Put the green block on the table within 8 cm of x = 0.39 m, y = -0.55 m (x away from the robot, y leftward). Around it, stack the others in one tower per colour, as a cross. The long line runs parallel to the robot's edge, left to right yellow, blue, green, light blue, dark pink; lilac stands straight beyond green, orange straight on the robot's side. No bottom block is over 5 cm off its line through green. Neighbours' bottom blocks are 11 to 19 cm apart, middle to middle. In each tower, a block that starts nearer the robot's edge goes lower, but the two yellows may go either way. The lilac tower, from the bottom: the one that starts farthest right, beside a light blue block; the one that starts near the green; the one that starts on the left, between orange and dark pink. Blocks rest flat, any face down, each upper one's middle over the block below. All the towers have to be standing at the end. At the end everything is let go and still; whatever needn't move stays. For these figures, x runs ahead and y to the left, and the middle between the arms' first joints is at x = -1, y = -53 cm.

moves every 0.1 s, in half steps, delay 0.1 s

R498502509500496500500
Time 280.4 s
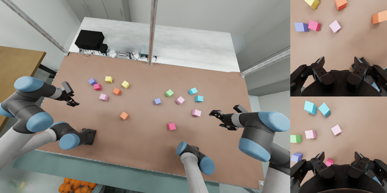C574 R626658249503600502564499423085 L362664287497600498563500423085

R490510534500486500500
R474522570500472500500
R450540607498456500500
R422558632498444502500
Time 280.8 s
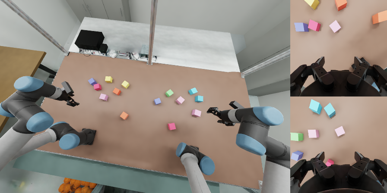C574 R622662260503600502575499433085 L362663287497600498563500423085

R389580648496436503500
R353602653498430502500
R315622646498426500500
R287640622498424500500
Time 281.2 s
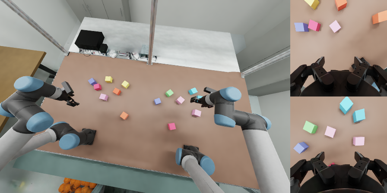C574 R597678288501600502596500471085 L362663287497600498563500423085

R269652593496426501500
R267658559496430501500
R279652528498436500500
R309636500498446500500
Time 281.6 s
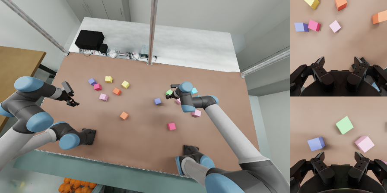C574 R555706301500600501599500516085 L362663287497600498563500423085

R352608489498460500500
R408570486498476500500
R460532491498490500500
R491510496
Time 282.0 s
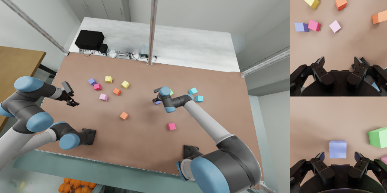C574 R535720300500600500594500534085 L362663287497600498563500423085

R499504496
R500504498
R500504498
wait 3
R500514500
R501524504
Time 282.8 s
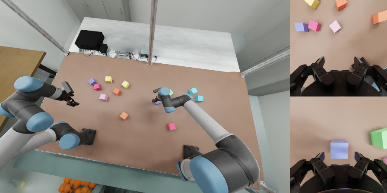C574 R535721300500600500594500534085 L362663287497600498563500423085

R501526504
R501526504
R502528502
R502534500
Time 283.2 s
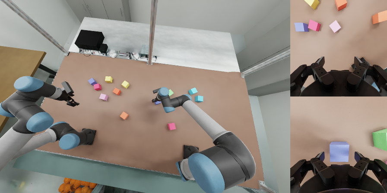C574 R535726300500600500594500534085 L362663287497600498563500423085

R502534500
R500534500
R500532500
R502524500
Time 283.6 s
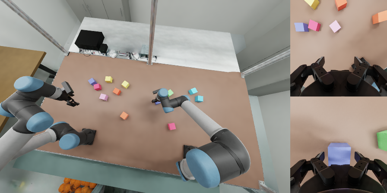C574 R535732300500600500594500534085 L362663287497600498563500423085

R502516500
R500508500500500500460
R500504500500500500460
R500502500500500500460
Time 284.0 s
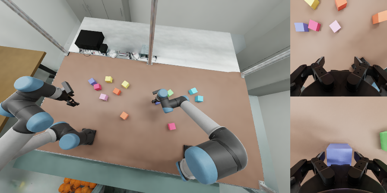C574 R535734300500600500594500534068 L362663287497600498563500423085

R500500500500500500460
R500500500500500500460
R500500500500500500460
R500500500500500500460
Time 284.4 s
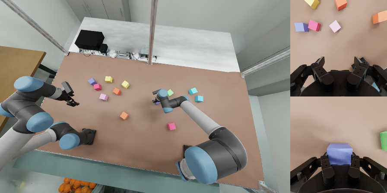C574 R535734300500600500594500534051 L362663287497600498563500423085

R500500500500500500460
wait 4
R500488500
R500476500
R500466500
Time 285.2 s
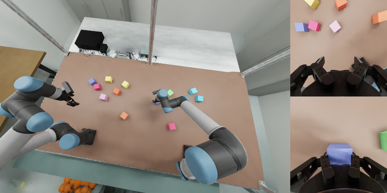C574 R535733300500600499594501534051 L362663287497600498563500423085

R500466502
R500464502
R500462502
R499460504
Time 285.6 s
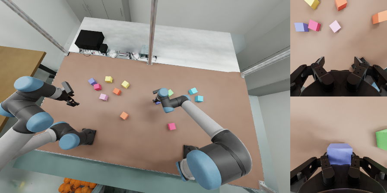C574 R535727300500600499594501534051 L362663287497600498563500423085

R499458504
R499462504
R500474502
R500486502
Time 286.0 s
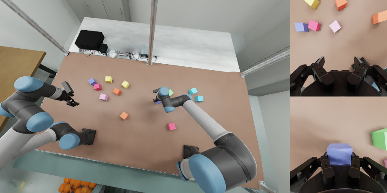C574 R535722300500600499594501534051 L362663287497600498563500423085

R500492502
R500492502
R500492502
R500494502
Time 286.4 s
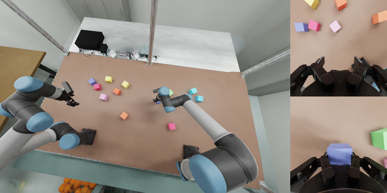C574 R535722300500600499594501534051 L362663287497600498563500423085

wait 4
R492498501
R470498505502506500490
R441498509500512500490
R408500509500518500490
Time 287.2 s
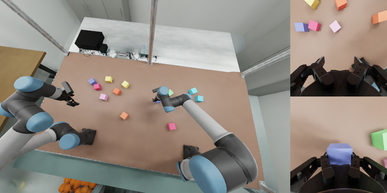C574 R531720301499600501595500531051 L362663287497600498563500423085

R379500506498520500490
R356502500500524498490
R340504491498528498490
R331506478500530498490
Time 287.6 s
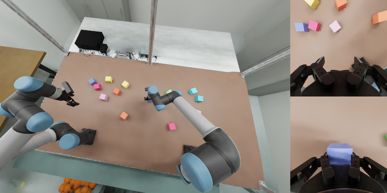C574 R506719302500600500599500517051 L362663287497600498563500423085

R329508466498528500490
R333510455500528500490
R342512448498526498490
R359514442500524498490
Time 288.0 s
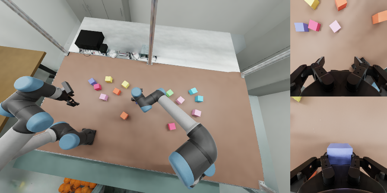C574 R476719295499600501600501498051 L362663287497600498563500423085

R382514446498520498490
R412514455500516500490
R446512469498510498490
R477512484
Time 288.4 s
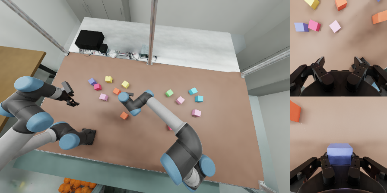C574 R458719288499600501599501487051 L362663287497600498563500423085

R495512493
R499512496
R499512496
R499510496
R499510496
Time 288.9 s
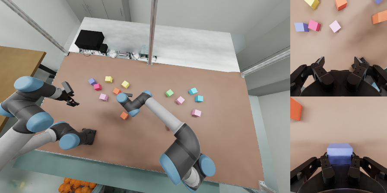C574 R457719287500600500599500487051 L362663287497600498563500423085

R500508498
R500506498
hold
hold
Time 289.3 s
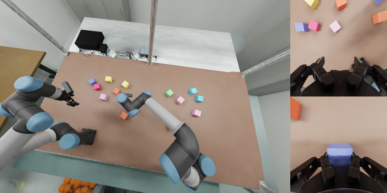C574 R457720287500600500599500487051 L362663287497600498563500423085

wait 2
L503500508500498500500
L515504528500492500500
L530510562502482500500
L544518596502472500500
L555530622502464500500
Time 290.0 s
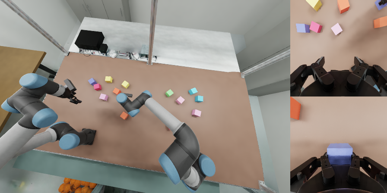C574 R457720287500600500599500487051 L367665296497600498570500429085

L561546645502460500500
L564566661502454498500
L560586672504452497500
L556608673502450498500
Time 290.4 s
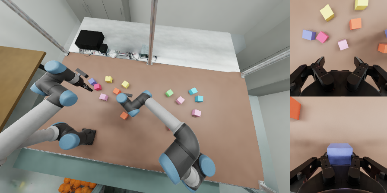C574 R457720287500600500599500487051 L379677324499600498587500450085

L547626670502450500500
L537638660502450500500
L526642642504454499500
L518636621502460498500
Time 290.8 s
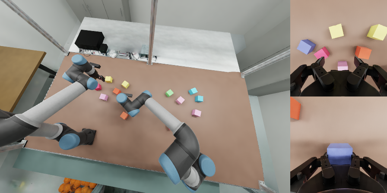C574 R457720287500600500599500487051 L387701352499600499598500478085

L510622598502466498500
L503596573502474500500
L498562543502484500500
L496526521500492500500
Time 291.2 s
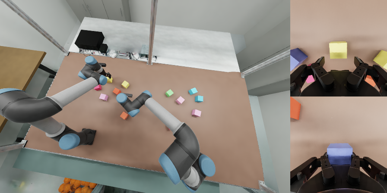C574 R457720287500600500599500487051 L389720366500600500600500495085

L494506509
L495498507
L495500505
L495500505
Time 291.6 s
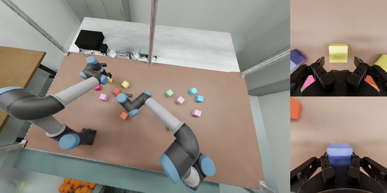C574 R457720287500600500599500487051 L389721367500600500600500496085

L496500503
hold
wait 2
R500510500 L498512502
R500520500 L499524506
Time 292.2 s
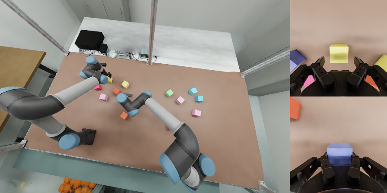C574 R457721287500600500599500487051 L389721367500600500600500497085

R500520500 L499524506
R500522500 L500524502
R500526500 L500526500
R500534500 L500534498
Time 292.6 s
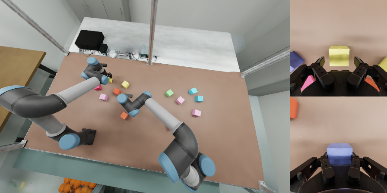C574 R457725287500600500599500487051 L389726368500600500600500497085

R500532500 L500534498
R500532500 L500536498
R500532500 L500534498
R500524500 L500526498
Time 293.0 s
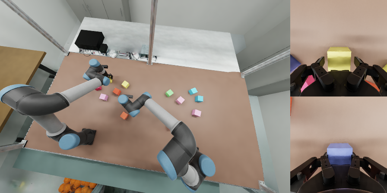C574 R457731287500600500599500487051 L389732368500600500600500497085

R500516500 L499518496
R500506500500500500534 L499510496500500500460
R500504500500500500534 L499506496500500500460
R500500500500500500534 L500502498500500500460
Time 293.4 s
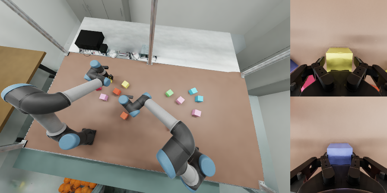C574 R457733287500600500599500487060 L389734368500600500600500497068

R500500500500500500526 L500502498500500500460
R500500500500500500513 L500502498500500500460
L500502498500500500460
L500500498500500500460
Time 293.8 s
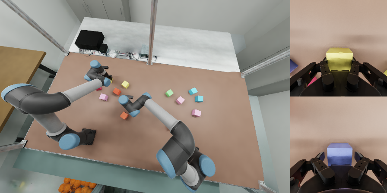C574 R457733287500600500599500487085 L388734368500600500600500497053

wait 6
R500492500 L500488500
R500486500 L500476500
R500478500 L500466502
R498474502 L501464504
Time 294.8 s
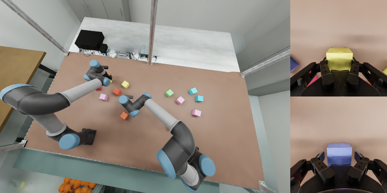C574 R458733286501600499599499487085 L388731367500600500600500497053

R498470502 L503462504
R496470503 L503462504
R498468502 L503460504
R496468503 L503464504
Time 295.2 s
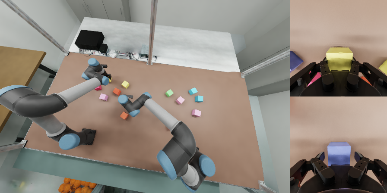C574 R458730286501600499599499487085 L388725367500600499600500497053

R498468502 L503464504
R499468504 L503464506
R499466504 L503460506
R499466504 L503460506
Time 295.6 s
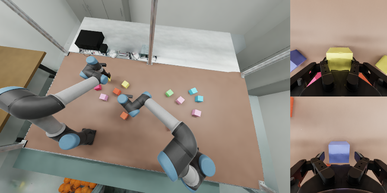C574 R458726286501600499599499487085 L388720367500600499600500497053

R499466504 L503460504
R499466504 L503460504
R499468504 L503462504
R499476504 L503474504
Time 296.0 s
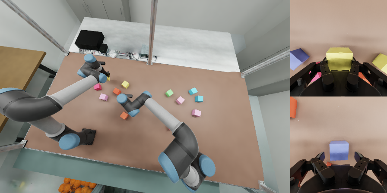C574 R457723286501600499599499487085 L388714367500600499600500497053

R499482504 L503486504
R499484504 L503494504
R499486504 L503494504
R498490502 L503494504
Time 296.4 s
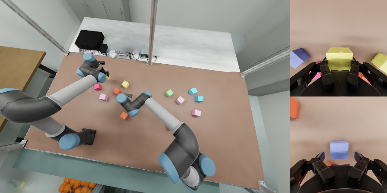C574 R457721287500600499599500487085 L388713368500600500600500497053

R500496502 L501496504
L500496502
hold
hold
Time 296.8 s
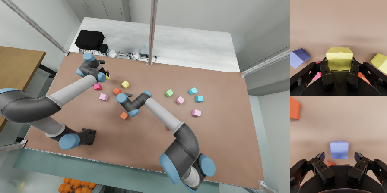C574 R457721287500600500599500487085 L388712368500600500600500497053

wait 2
R506496501
R525490506500498500500
R554482508500496500500
R583474511500494500500
R610466510500492500500
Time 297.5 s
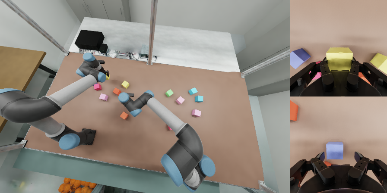C574 R466718288500600500599500489085 L388712368500600500600500497053

R633462506500492500500
R656462496500490500500
R669464481502490500500
R679470467502488500500
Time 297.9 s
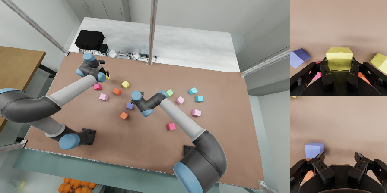C574 R493711288500600500600500495085 L388712368500600500600500497053

R684476450500488502500
R685486434500486502500
R680494416500486500500
R671506402500486500500
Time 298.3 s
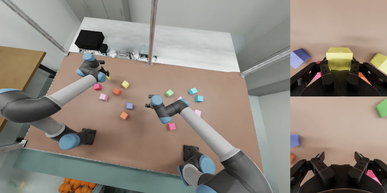C574 R526708276500600500600500504085 L388712368500600500600500497053

R659516392500486500500
R642526385500488500500
R623534384500488500500
R603540388500490500500
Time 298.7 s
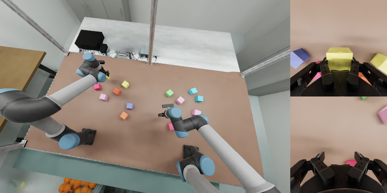C574 R554711255500600500599500512085 L388712368500600500600500497053

R586542395500490500500
R568542406500492500500
R553538421498492500500
R536530441
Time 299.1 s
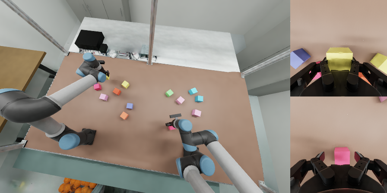C574 R568719238500600500598500517085 L388712368500600500600500497053

R519520462
R507510482
R501504496
hold
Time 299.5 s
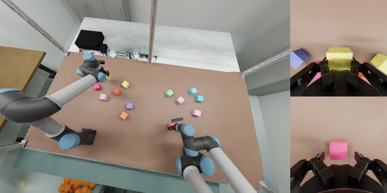C574 R570721233500600500598500518085 L388712368500600500600500497053

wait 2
L518500485
L561496442500502500490
L614494380500506500490
L651492316500508500490
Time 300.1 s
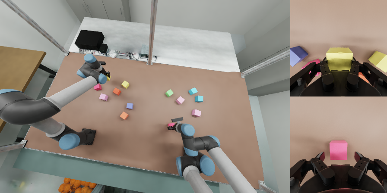C574 R570721233500600500598500518085 L397712359500600500600500496053

L657496270500510500490
L636502245500510500490
L602510246500512500490
L566516270500510500490
